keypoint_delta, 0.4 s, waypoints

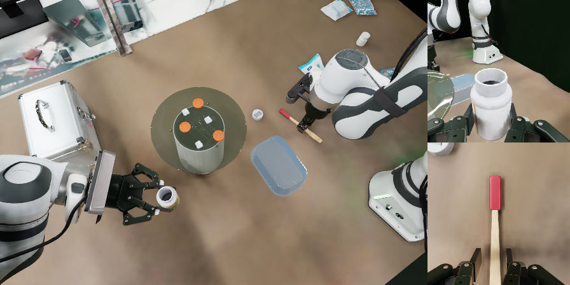R 328 856 439, 0 100 0, 70 0 72, 36. L -100 640 135, 93 36 -7, -8 0 -100, 45. Camera 880, 1 92 40, 100 -1 0

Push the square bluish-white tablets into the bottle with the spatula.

R500514501497500497504500504 L500501500504499539498498460
